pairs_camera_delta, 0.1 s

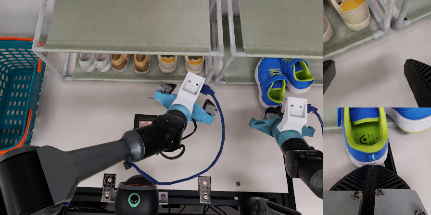R 345 14 694, 14 -45 88, 99 14 -9, 0. L 84 -35 675, 30 -36 89, 89 43 -13, 96. Camera 846, 0 -29 -96

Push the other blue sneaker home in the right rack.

R: position x=+1 y=-1 z=+1 rotation rx=+3.7 ry=-1.5 rz=-4.0 | L: position x=+0 y=+0 z=+0 grip=+1
